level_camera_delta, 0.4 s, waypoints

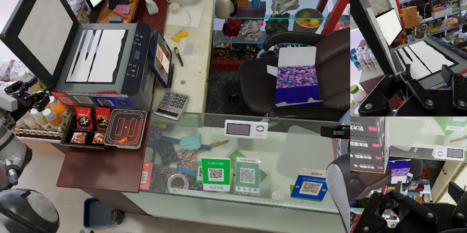R 389 719 322, 5 87 49, -100 2 7, 89. L -546 720 553, 38 27 89, 87 21 -44, 62. Camera 1104, -9 87 48, 99 11 0

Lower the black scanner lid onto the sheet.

L425483533521469464499
